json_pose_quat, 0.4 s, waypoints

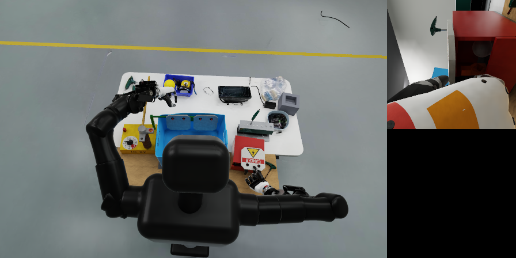R 298 -317 109, 99 12 0, 0 0 -100, 6, tips -40 134 182, -45 166 201, -47 126 145, -65 132 133, -87 137 128. L 525 106 321, -17 -62 -77, 99 -10 -13, 15, tips 36 112 196, 39 163 208, 41 119 149, 61 124 139, 84 127 136. Camera -169 -10 1284, 50 2 -87, 6 -100 2
{"right": {"position": [0.298, -0.317, 0.109], "rotation": [0.528, -0.529, 0.470, -0.469], "gripper": 0.006, "thumb": [-0.040, 0.134, 0.182], "index": [-0.045, 0.166, 0.201], "middle": [-0.047, 0.126, 0.145], "ring": [-0.065, 0.132, 0.133], "little": [-0.087, 0.137, 0.128]}, "left": {"position": [0.525, 0.106, 0.321], "rotation": [0.179, 0.682, 0.646, -0.292], "gripper": 0.015, "thumb": [0.036, 0.112, 0.196], "index": [0.039, 0.163, 0.208], "middle": [0.041, 0.119, 0.149], "ring": [0.061, 0.124, 0.139], "little": [0.084, 0.127, 0.136]}}

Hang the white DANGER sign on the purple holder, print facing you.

{"right": {"position": [0.298, -0.315, 0.141], "rotation": [0.529, -0.532, 0.468, -0.467], "gripper": 0.000}, "left": {"gripper": 0.021, "thumb": [0.036, 0.113, 0.196]}}
